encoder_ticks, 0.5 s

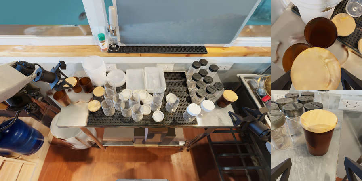R joints 32 -42 -13 99 -38 -1 20, 477 -478 68, 91 28 -31, 30 -96 1, 82. L joints 50 71 -69 -80 41 19 47, 620 445 126, 33 -48 -81, -83 -56 -1, 72. Torso joints -117. Base. Head 0 55. Camera 158 60 721, 57 1 -82, 1 -100 0
2410,1571,1895,3176,1619,2038,2276,82,2621,2859,1261,1134,2511,2268,2586,72,-117,0,0,2048,2048,2678

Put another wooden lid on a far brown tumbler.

2410,1571,1895,3176,1619,2038,2276,84,2637,2818,1255,1199,2484,2262,2623,31,-117,0,0,2048,2048,2678
